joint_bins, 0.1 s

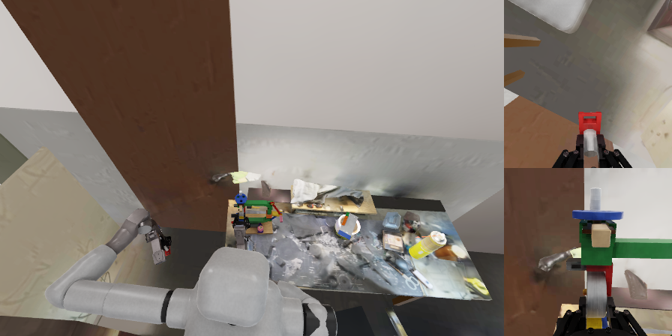R joints 15 12 -66 -99 15 7 -61, 460 38 163, 99 10 -1, 10 -99 1, 24. L joints -63 88 81 -103 16 -44 -68, 297 409 58, -5 -8 -100, -50 86 -4, 15. Camera -102 -39 1193, 65 4 -76, 8 -100 2

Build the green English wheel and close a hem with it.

128 128 128 128 128 128 128 37 128 126 128 130 125 129 127 0
